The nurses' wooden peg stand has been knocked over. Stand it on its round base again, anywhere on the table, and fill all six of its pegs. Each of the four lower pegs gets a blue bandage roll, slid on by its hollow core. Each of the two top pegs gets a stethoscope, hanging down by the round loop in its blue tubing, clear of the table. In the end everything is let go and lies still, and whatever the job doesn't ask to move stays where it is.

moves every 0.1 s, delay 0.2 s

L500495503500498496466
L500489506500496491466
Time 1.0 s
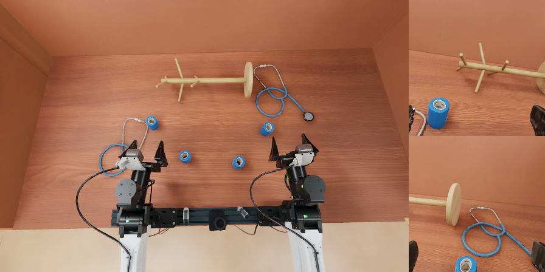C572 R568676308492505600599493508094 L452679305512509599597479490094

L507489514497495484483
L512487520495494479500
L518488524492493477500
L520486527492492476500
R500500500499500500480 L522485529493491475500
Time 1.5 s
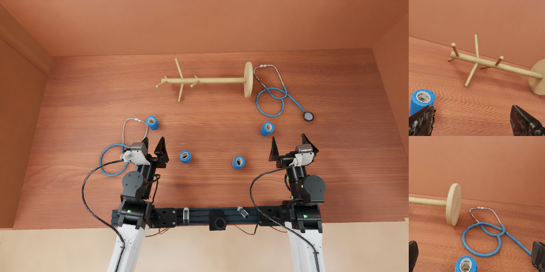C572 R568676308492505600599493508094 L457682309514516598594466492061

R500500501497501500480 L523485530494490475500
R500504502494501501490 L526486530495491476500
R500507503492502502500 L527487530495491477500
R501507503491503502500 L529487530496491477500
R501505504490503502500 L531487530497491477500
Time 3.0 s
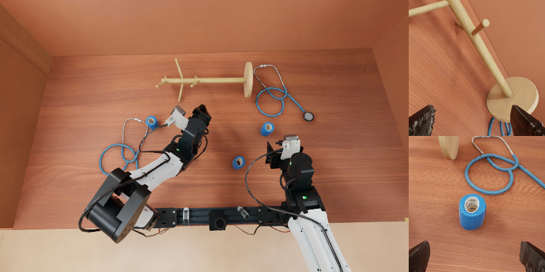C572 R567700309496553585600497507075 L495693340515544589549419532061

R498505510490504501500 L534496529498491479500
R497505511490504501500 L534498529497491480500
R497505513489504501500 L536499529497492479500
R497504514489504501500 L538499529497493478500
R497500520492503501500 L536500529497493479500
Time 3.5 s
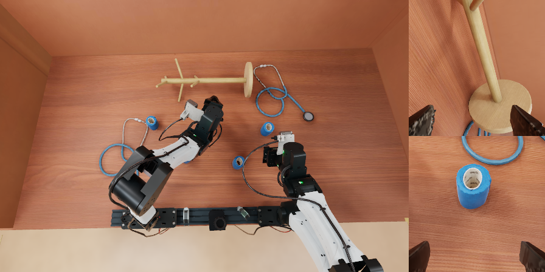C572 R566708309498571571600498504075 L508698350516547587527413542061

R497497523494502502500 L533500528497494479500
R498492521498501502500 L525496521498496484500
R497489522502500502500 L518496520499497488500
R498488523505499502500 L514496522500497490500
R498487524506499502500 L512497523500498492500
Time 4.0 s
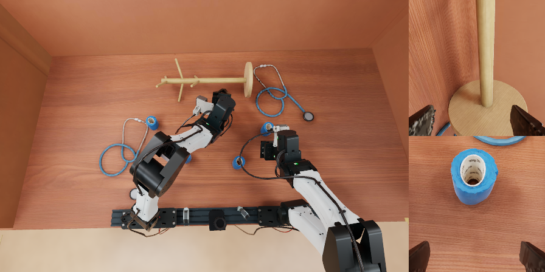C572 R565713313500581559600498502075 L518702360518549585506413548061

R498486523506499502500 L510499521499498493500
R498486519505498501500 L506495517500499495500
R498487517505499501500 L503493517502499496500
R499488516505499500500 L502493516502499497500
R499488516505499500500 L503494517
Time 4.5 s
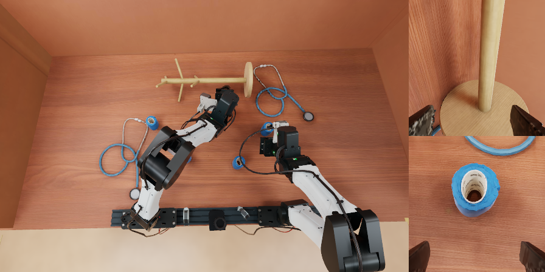C572 R565713317499580560600499503075 L522704364520549585499414551061

R500489516504500500500 L503494517502500499500
R500488516504500501500 L503494517
R500488516505500501500 L502495516
R500487515505500501500 L502494513
R499488513504499501500 L502493511
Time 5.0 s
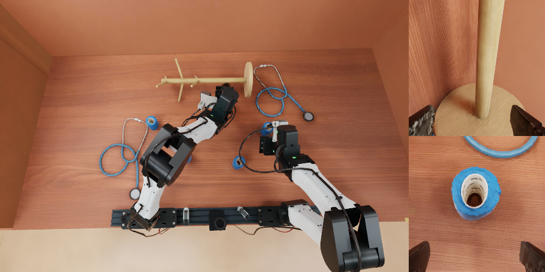C572 R565714318499580560600499503075 L522705368520549585498414550061

R499489512504499500500 L502492509
R499488512504499500500 L502491509
R500490510503500500500 L502492509
R500494506 L501492509
R500498503 L501493507
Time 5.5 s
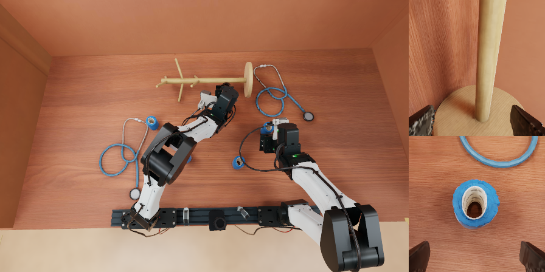C572 R565712320499578562600500503075 L522705369520549585498414551061

L500496504
L501499502
hold
hold
hold
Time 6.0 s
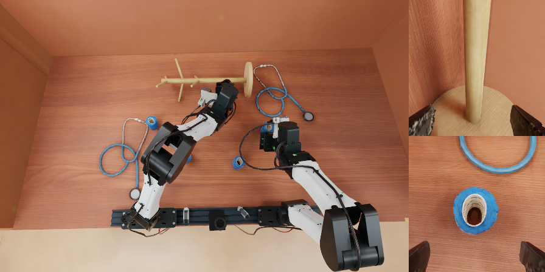C572 R565711321499578563600500503075 L523703371520548586498413549061

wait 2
L502502504
L504504507
L507508515500500501500
L508512521
L507513524
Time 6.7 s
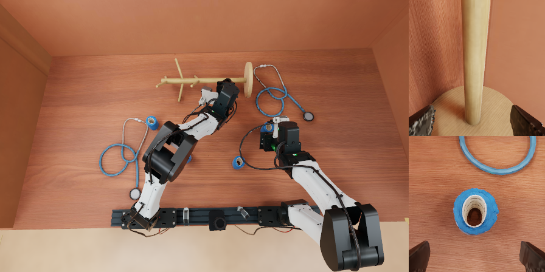C572 R565711322499578563600500503075 L524704373520548586498413549061

L505514524
L503510518
L502506514
L502502507501501500484
L502500503501501500484
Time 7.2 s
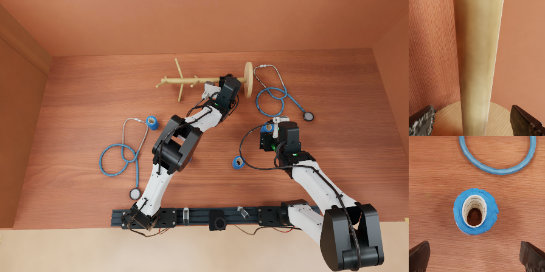C572 R565711322499578563600500503075 L526710382519548585499413549061

L501500500500500500491
hold
hold
hold
L501501500500500500460
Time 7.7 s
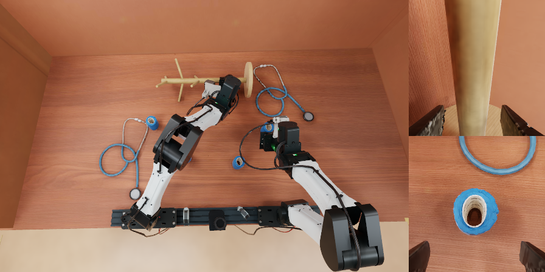C572 R565711322499578563600500503075 L527710383520548586499413549045

L501501500500500500460
L500501500500500500479
L500500500500500499479
L501500500500500499479
L500486500
L500472500501500499490
L501452500504502500490
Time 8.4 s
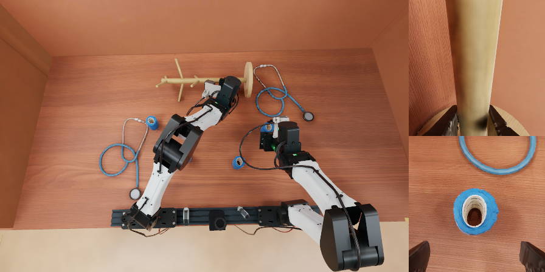C572 R565711322499578563600500503075 L527710383520548585499413549022

L502433499506504501490
L500429495512509506490
L499425494519514509490
L496431489522516511490
L491442483521517514490
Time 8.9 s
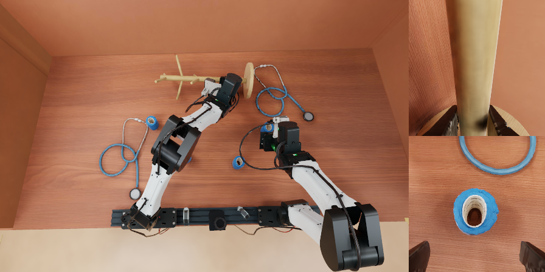C572 R565711322499578563600500503075 L527706382521551584506414550022

L489451480520517516490
L489456478520518517490
L490454477521518516490
L492450477522518515490
L492448476523518514490
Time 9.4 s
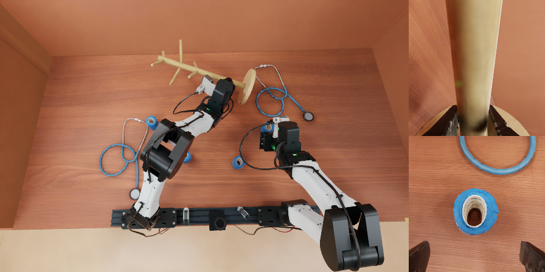C572 R565711322499578563600500503075 L524700375532540586531410530022

L493448476523518514490
L492451475523518514490
L492453475523518514490
L493455474524518514490
L493456473524518514490
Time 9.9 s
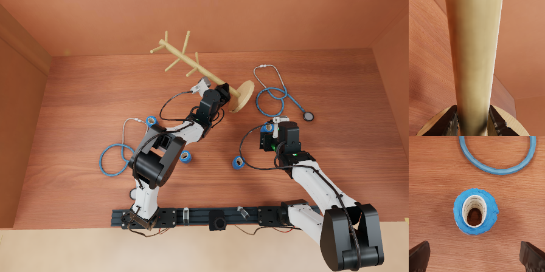C572 R565711322499578563600500503075 L520696367544531584552415504022

L493457472525519514490
L493457471525519513490
L494457471525519513490
L494459470525519513490
L495459469526519513490
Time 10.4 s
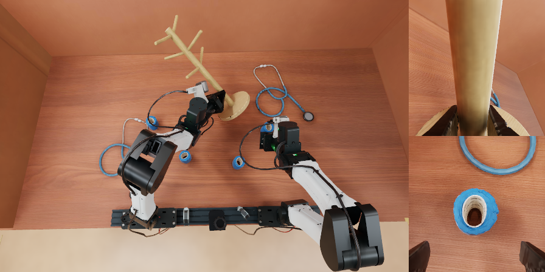C572 R565711322499578563600500503075 L516692358557524579565428475022

L494460468527519512490
L494462468527519512490
L494464467527519512490
L494465466527519512490
L495466466528519512490
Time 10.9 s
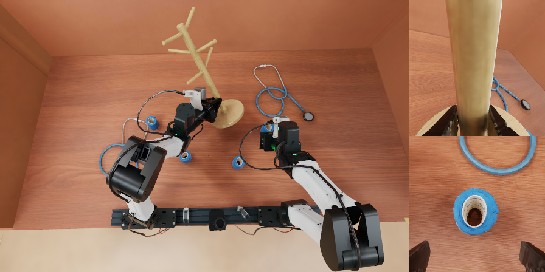C572 R565711322499578563600500503075 L513689349569520569567447448022

L495468466527519512490
L495472465527519512490
L494474465527519512490
L494478465527519512490
L495481468527519511490
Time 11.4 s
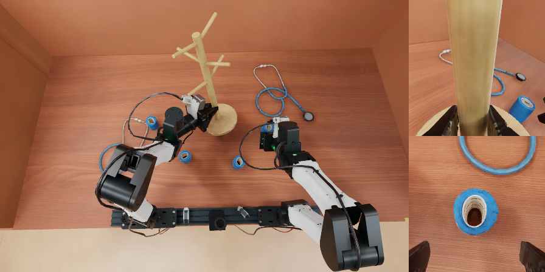C572 R565711322499578563600500503075 L509686339580517558560473425022

L497483471527519511490
L501491478520514507490
L503495482514510504490
L504499487509506501490
L504503489505504500490
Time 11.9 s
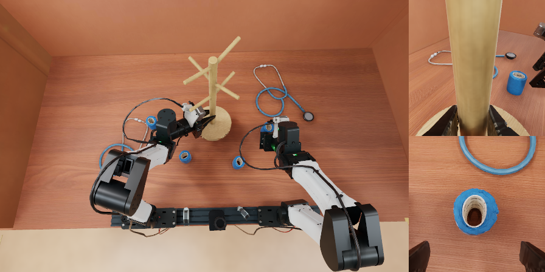C572 R565711322499578563600500503075 L508687333587518546548498412022

L503506490502503500490
L502505490
L503502490502503500490
L503502490501503500490
L503503490
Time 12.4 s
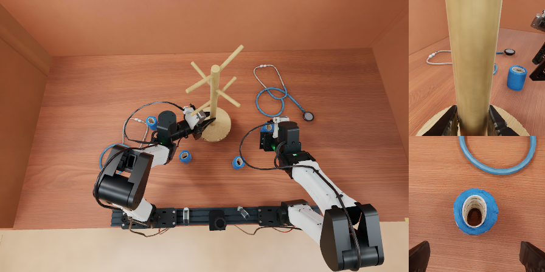C572 R565711322499578563600500503075 L508690332587518545546501411022

L504503490501502499490
L503500490
L503497490
L502494492
L502493492
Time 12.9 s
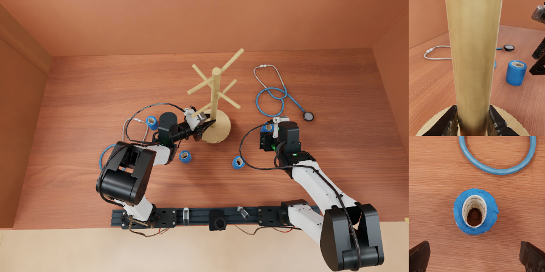C572 R565711322499578563600500503075 L508693332587519545546500411022

L502493492
L503494492
L502493493
L502492495
L501492498
L501491499
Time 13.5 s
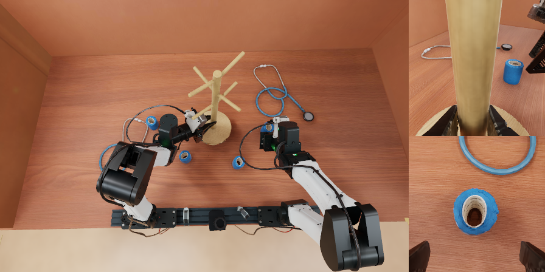C572 R565711322499578563600500503075 L508694330588519544545500411022

L500491499
L500494499
L500497499
hold
hold
